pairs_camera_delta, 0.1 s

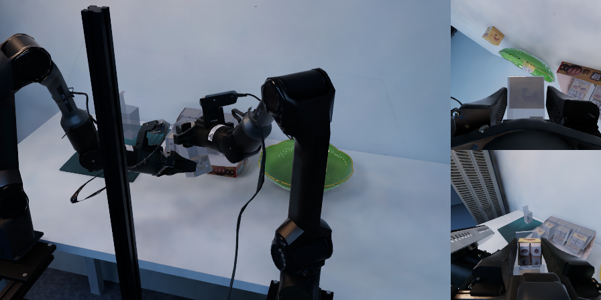R -84 -52 1255, -53 -18 83, 84 -22 49, 42. L -91 38 1253, 87 15 47, -48 4 88, 46. Camera 803, 0 -86 -52

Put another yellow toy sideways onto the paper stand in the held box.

R: position x=+2 y=+9 z=+3 rotation rx=-0.1 ry=+0.5 rz=+0.0 grip=-10 | L: position x=+0 y=+0 z=+0 rotation rx=+0.2 ry=+0.0 rz=+0.1 grip=-10
